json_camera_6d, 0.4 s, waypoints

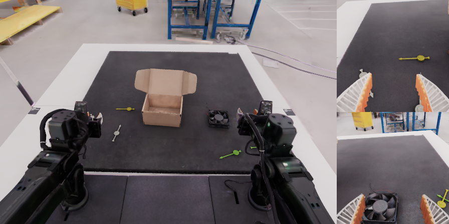R 280 1 641, 1 -58 82, 100 6 3, 55. L -275 14 666, 1 -48 88, 100 7 3, 41. Camera 629, 0 -72 -69
{"right": {"position": [0.280, 0.001, 0.641], "rotation": [0.067, -0.814, -0.577, 0.998, 0.061, 0.030], "gripper": 0.055}, "left": {"position": [-0.275, 0.014, 0.666], "rotation": [0.075, -0.874, -0.480, 0.997, 0.070, 0.027], "gripper": 0.041}}

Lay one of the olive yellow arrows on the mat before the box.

{"right": {"position": [0.240, 0.007, 0.632], "rotation": [0.211, -0.883, -0.419, 0.977, 0.190, 0.094], "gripper": 0.054}, "left": {"position": [-0.285, -0.015, 0.688], "rotation": [-0.065, -0.933, -0.353, 0.962, -0.153, 0.227], "gripper": 0.032}}
